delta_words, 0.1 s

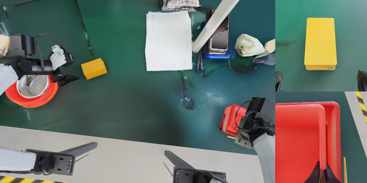R 432 679 -25, 49 86 -13, -37 6 -93, 3. L -264 656 245, 66 71 24, 35 0 -94, 89. Camera 750, 0 98 22, 100 0 0

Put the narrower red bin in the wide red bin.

R right 0 tipaway 0 close 3 L right 0 tipaway 0 open 1
